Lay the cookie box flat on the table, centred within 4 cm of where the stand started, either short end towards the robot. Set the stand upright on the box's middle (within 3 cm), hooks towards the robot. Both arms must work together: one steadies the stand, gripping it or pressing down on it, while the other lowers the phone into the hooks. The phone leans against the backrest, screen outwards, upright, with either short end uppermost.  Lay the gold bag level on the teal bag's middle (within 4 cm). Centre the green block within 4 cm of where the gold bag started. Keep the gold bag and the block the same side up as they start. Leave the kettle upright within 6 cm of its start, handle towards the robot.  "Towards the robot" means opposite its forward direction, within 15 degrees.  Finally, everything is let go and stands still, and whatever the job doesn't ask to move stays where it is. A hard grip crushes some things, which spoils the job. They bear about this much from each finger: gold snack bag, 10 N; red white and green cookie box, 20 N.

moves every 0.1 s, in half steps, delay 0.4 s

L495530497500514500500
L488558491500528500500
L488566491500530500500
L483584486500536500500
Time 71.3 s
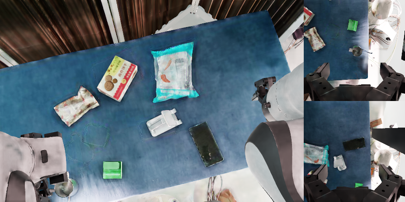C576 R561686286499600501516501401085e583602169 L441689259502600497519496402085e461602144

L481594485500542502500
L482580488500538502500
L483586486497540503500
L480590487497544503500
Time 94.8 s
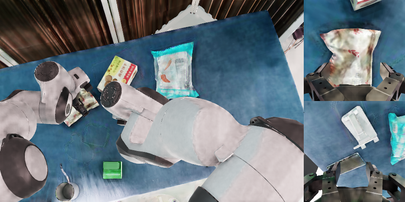C576 R509771300542590495515498599044e536622251 L429806324505600493565491425085e424656253

R486556517501462494500 L499496498
R489550520501464494500 L499498496
R492540517501472494500 L501498496
R492536515501474494500 L503498497
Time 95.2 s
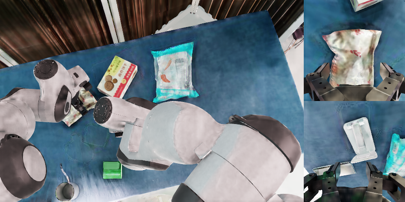C576 R505781300545589505488500599044e530629253 L429805325505600493563491423085e423656252

R494532515503476497500 L502498499
R495532513503476497500
R497530512503478497500
R497530512501478496500
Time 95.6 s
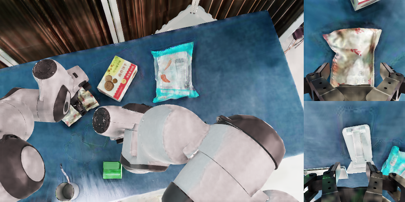C576 R504787301546588512474501596044e527634254 L428805325505600493562491422085e423656252

R497530512501478496500
R495528511503480497500
R495522511502484499500
R496516509502490499500
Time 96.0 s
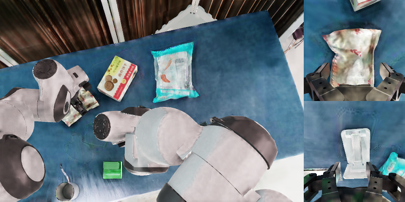C576 R503790302546587516466500594044e525636254 L428805325506600493562491422085e423656252

R495510511502492499500
R497508512502494499500
R497508512502494499500
R498508510502494499500
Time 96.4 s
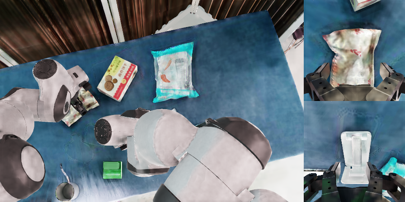C576 R503793302545587520459501591044e523638253 L428805325506600493562491422085e423656252

R498508508
R497508503
R498506501
hold
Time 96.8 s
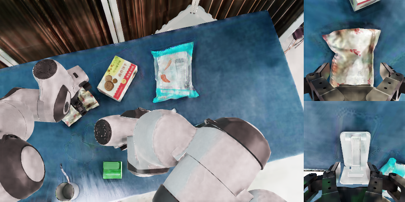C576 R503793302545587521458500591044e523639253 L428804324506600493562491422085e423655252

hold
hold
hold
hold
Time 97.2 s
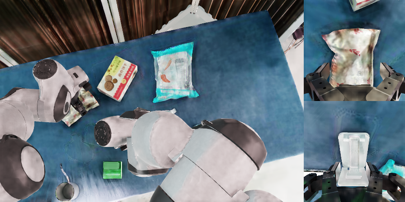C576 R503795303545586522456500590044e522640253 L429804324505600493562491422085e423655252

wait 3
R500512498 L495504505500502500500
R499526498498502500500 L489510510
R499542498 L489520510
R496550499 L491528510
R496546499 L494530509
R496542501 L498534510
R496536501 L499536512
